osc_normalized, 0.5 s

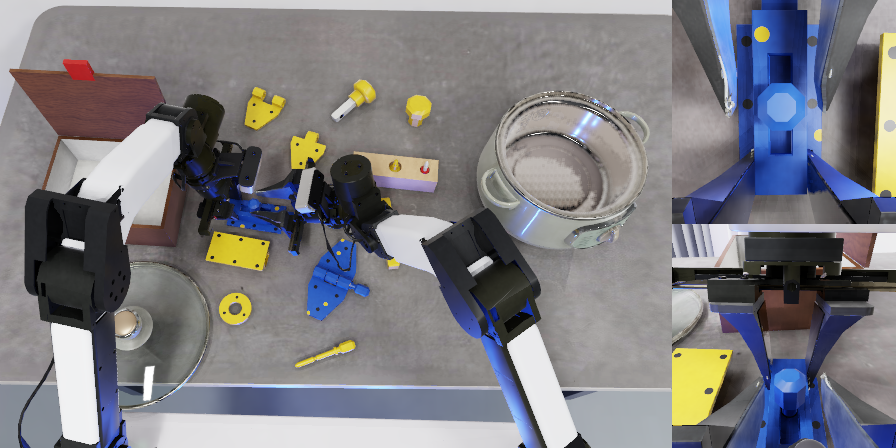R 412 128 49, 14 96 -25, 99 -14 1, 34. L 417 174 19, -4 -26 -97, -99 15 0, 28. Camera 2 1 882, 41 0 -91, 1 -100 1

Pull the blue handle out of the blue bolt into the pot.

[0.001, 0.031, -0.008, -0.006, -0.001, -0.007, 1.00, 0.000, 0.000, 0.000, 0.000, 0.000, 0.000, 1.00]
